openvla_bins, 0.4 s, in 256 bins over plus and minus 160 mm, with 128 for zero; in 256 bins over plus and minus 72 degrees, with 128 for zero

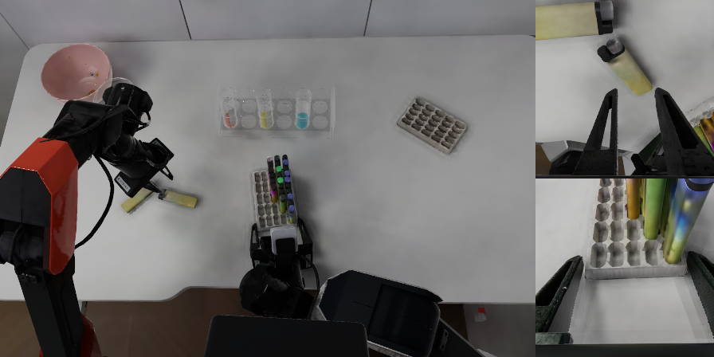R 19 92 891, -10 -70 70, 99 -11 2, 78. L -198 8 888, 29 38 88, 69 -71 8, 26. Camera 868, -4 -40 -92

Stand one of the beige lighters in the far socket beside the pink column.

128 128 128 128 128 128 177 124 130 134 121 121 122 68
